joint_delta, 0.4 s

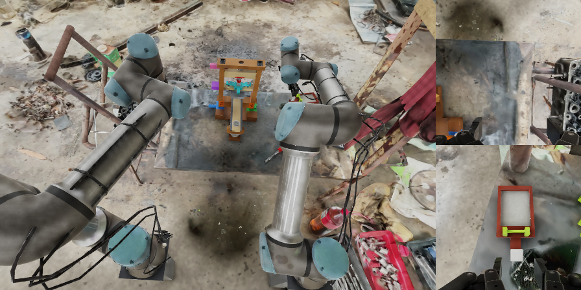R joints 86 -43 60 -113 -108 -109, 813 -309 99, 8 -31 -95, -97 -24 0, 44. L joints 67 -100 105 -106 -86 -24, 488 270 303, 20 0 -98, -3 100 -1, 82. Camera -135 47 1015, 54 1 -84, 6 -100 2

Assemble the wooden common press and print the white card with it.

R496513509478498495499 L500500500500500500501
